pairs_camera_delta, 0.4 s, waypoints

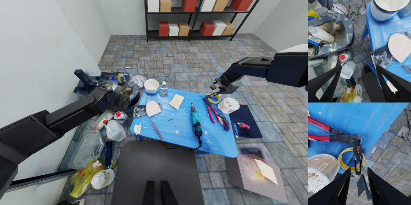R 448 -81 625, -1 49 87, -37 -81 45, 40. L -195 -13 549, 17 12 98, 92 35 -20, 86. Base. Camera 568, 0 -50 -87

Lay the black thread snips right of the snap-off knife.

R: position x=+8 y=+7 z=+9 rotation rx=-0.6 ry=+0.6 rz=-0.7 grip=+2 | L: position x=+0 y=+0 z=+0 rotation rx=+0.1 ry=+0.0 rz=+0.0 grip=+1 | base forward=+0 left=+0 turn_left=+0.0
